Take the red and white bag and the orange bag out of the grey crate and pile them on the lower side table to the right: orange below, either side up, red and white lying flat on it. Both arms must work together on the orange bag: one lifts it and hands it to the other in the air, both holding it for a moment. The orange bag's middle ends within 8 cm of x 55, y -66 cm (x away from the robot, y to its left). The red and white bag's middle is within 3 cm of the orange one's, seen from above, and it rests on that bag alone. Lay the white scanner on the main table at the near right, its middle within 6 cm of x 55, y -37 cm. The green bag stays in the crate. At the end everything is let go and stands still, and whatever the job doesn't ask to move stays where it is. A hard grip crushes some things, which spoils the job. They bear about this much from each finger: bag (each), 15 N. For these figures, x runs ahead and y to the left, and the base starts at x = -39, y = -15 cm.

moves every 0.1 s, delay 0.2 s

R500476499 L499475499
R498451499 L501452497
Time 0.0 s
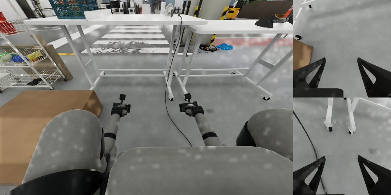C545 R587657383514565574597478501089e576605266 L448661382492569572599516496089e455605265

R499437499 L499435499
R502437500 L496439497
R501440498 L497442495
R500439498 L499439497
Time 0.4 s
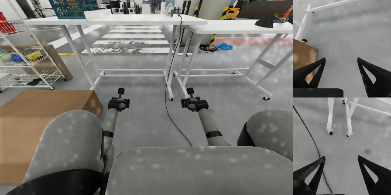C545 R586637381515566574597477501089e578604265 L448639381492569572599515496089e453604265

R499437499 L499438498
R498437500 L499438498
R498437500 L499438497
R498437499 L499438497
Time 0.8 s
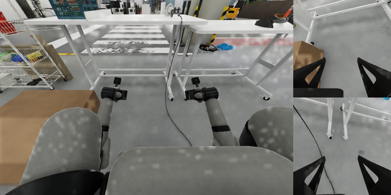C545 R587611380515566573597477500089e582599270 L446613379491569572599516497089e449600270

R498437498 L499437496
R498437498 L499438496
R498436498 L492438496503503501500
R503459498 L493462495499500501500
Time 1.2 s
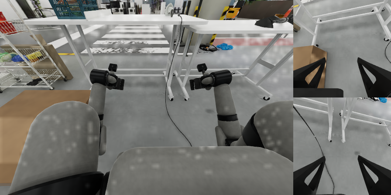C545 R585591379513566574598479501089e586593277 L447591378493568573599514496089e445593276

R504457497 L490460495501501502500
R500473497 L500474495497499501500
R499461497501498500500 L495462494501502501500
R498469496499500500500 L497471495499500500500
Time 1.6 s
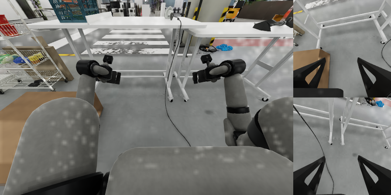C545 R585577377514564575598478500089e588583277 L442578376494567574599516494089e436583277

R499481497 L500482495497498500500
R499470497500500499500 L499472495499501500500
R497473497499501500500 L499476494497500500500
R499458497501497500481 L494459492497505503500
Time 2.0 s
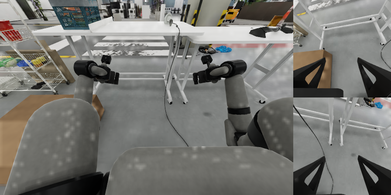C545 R587584376515565574597477501089e591588278 L443585375493568573599515495089e437587276

R497468497498500501481 L497470494497506503500
R500459497500497500491 L490458493497508505500
R499469497499498500500 L494473494497506503500
R499481496496502500500 L496484496499502502500
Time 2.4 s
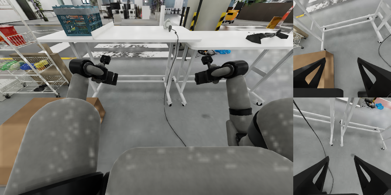C545 R587579376512565575598479503069e592584277 L441579373496569572598518488089e431580274

R501470497498498500500 L495473494498508504500e481456487
R497474496497498501500 L497480492496508504500
R500482497497501500500 L494480496499503504500
R500490498496504499500 L501492499
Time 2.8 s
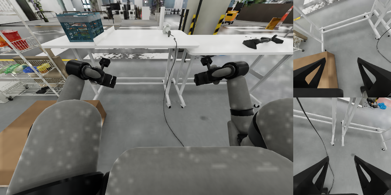C545 R588581376509567574598480507069e595585277 L439582371498570571596522481089e427577268

R497476497497498502500 L497479491497508503500
R497475497497498502500 L495477492497508503500
R501479498497502499500 L494480496499503503500
R500470496498497500500 L496474492497508503500
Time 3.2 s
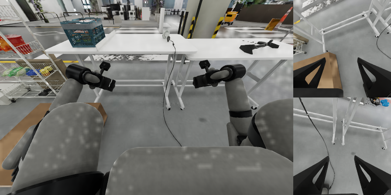C544 R585587374508570571598482506069e592587275 L434586373501571571593525474089e418575267

R497475496497497502500 L496481491496508503500e481445485
R500482497496502500500 L495483496499504504500e488452489
R500471497498498500500 L494474492497508504500
R496473497498498501500 L495483489495507503500
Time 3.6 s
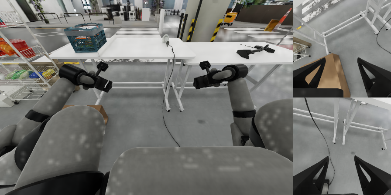C545 R587590374507572569598482509069e596587276 L434589371503570571591529469089e415568261

R500482497497502499500 L495484495498503503500
R500470496498498501500 L494475491497508503500
R497474496497498502500 L494482489496507503500
R501482497496502499500 L495485495498503503500
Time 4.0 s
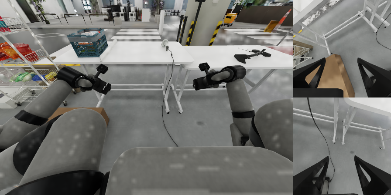C545 R584593372503574567598485512069e595586274 L432594367508574567587528459089e411563256

R500471497497498500500 L495478490496508503500
R497474496497498502500 L493481490496507503500e493454489
R501482497497502499500 L495485496499504504500
R501471496498498500500 L494482488496508503500
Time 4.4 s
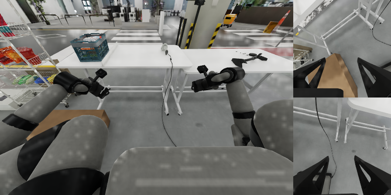C545 R582593373501577564598486515069e594584275 L425591367508574567581534452089e406557252

R496475495497498502500 L492484488495507502500
R500482497497502499500 L494488496498503503500
R499470496497498501500 L494482488495508503500
R497474495497498502500 L492480489496507503500
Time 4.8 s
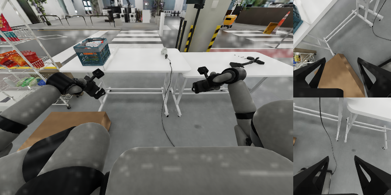C545 R584598367502578562598486514069e596586270 L425598362512575565576535446089e406558247

R503482497497502498500 L494485496499503503500
R501471497498498500500 L495484488495508503500
R495474495496500501500 L492481489496507503500
R500462494497496501500 L485463491497509505500
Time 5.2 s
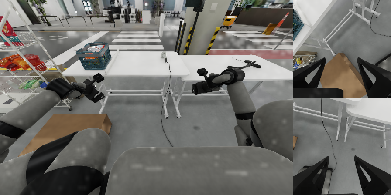C545 R583603364498581558598490518069e598586268 L421602358515578561569536437089e407559243

R499470496497498501500 L495482489496508503500
R500480498497503498500 L495490494498503502500
R501471497497499500500 L493479489496507503500
R495477494496498502500 L492480489496507503500
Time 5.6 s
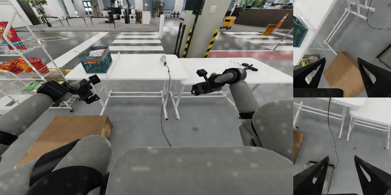C545 R586599364497582557598490519069e603581269 L421599357516579559562539432089e410557239

R501481497497503498500 L494483497499502502500
R501469496498498500500 L493479490497507503500
R496475495497498502500 L492480489496507503500
R499482497497502498500 L493483497499502502500
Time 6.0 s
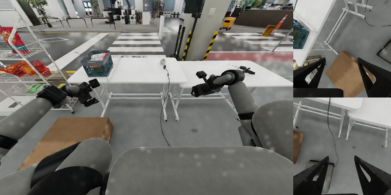C545 R580604365492585552597495523069e599582272 L413604355517582554553539425089e407560239

R499471497497498500500 L493478491497508503500
R495474494495500501500 L493480489496508503500
R501461494497497501500 L483461490498509505500
R502470496497499500500 L492476492497507503500e504478496
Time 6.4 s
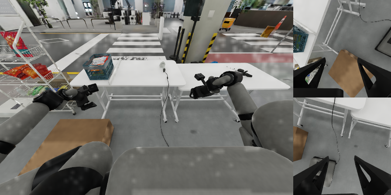C545 R582605362490587548597498525069e603581270 L412605353519584551543540419089e410561237

R501481498497503498500 L494489494e503479498
R501471497497499500500 L493476491497507502500
R495476494496498501500 L492472493499507503500
R500481497497502498500 L492481497
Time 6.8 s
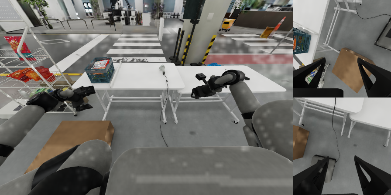C545 R580606361488588545596500526069e602579270 L407607350520586547534539414089e408563236

R501469496497499500500 L493477490497507502500
R495474494496500501500 L493481489496507502500
R500483497498502498500 L486470493498506504500
R501492500499502497500 L490470491497509504500e503484500
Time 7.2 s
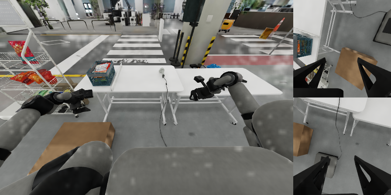C545 R583607360488590542596501527069e605579270 L406607349521587545526540412089e412564236

R496497498 L487468488495510505500e503494501
R499498499 L490472494498507503500
L491478494499505503500
L492484492498505503500
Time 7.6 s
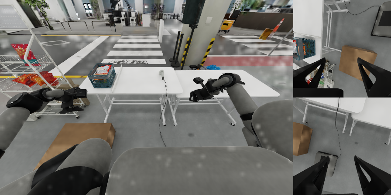C545 R581614361488590542596500527069e604583271 L401605345520589540515538409089e412568235

L493486492498505502500
L495489494497504501500
L496489496498504501500
L498490497499503501500
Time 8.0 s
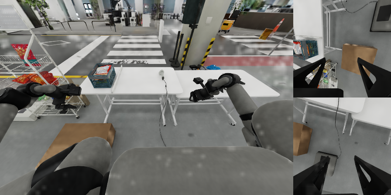C545 R582614361489590542596500527069e604583271 L397600342520591537507536407089e412567236

L499492497499503501500
L500493497498503501500
L499493497498502500500
L499491498498503501500
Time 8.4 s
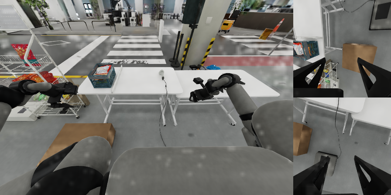C545 R582614361489590541596499527069e604583271 L396597341519591536504536407089e411566237

L499493498
L501496499
L502499499
L502500499
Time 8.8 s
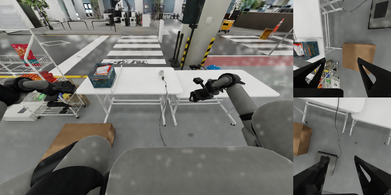C545 R582614361489590541596499527069e604583271 L395595341519592535502535407089e411566237

L502500499
L502500499
L502500499
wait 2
B505501499
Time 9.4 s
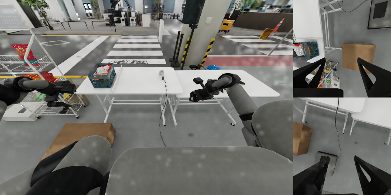C545 R582614361489590541596499527069e604583272 L396595341519592534502535406089e411565238

B510501499
B514502500
B518503500
B519504500
B519504500
B519504500
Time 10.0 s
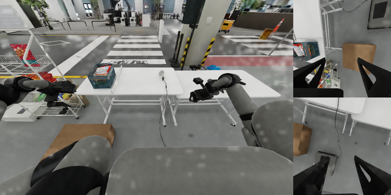C545 R582613358489590541596499526069e604581269 L396593340520592534501535406089e410564236

B519504500
B519504500
B519504499
B520504499
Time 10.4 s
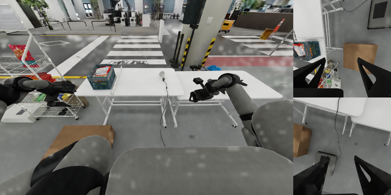C545 R580615362489590541596499527069e603584272 L395596343520592534501535406089e409566239

B520504500
B520504500
B519503500
B519503500
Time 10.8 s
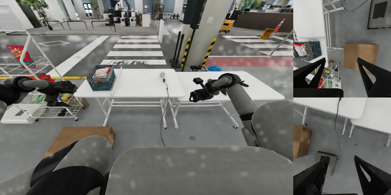C545 R582615362489590541597499526069e604583272 L396595344520592534501535406089e411566240

B519503500
B519504500
B519504500
B519504500
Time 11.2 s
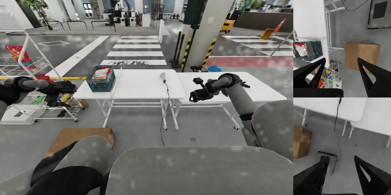C545 R580614363489590541596499527069e602583274 L394595344519592534501535406089e409565240

B519504500
B520504500
B520504500
B520504500
